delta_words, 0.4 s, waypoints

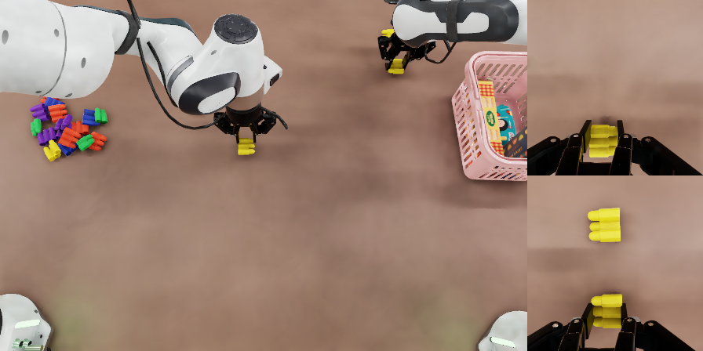R 346 863 665, 0 100 -1, 100 0 -1, 36. L -40 856 450, 1 100 -2, 100 -1 0, 36. Camera 892, 0 93 38, 100 0 0

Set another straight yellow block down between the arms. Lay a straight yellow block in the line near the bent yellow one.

R down 13 away 5 tipaway 1 ccw 1 close 36 L right 6 down 16 away 3 tipaway 1 tipleft 1 close 36
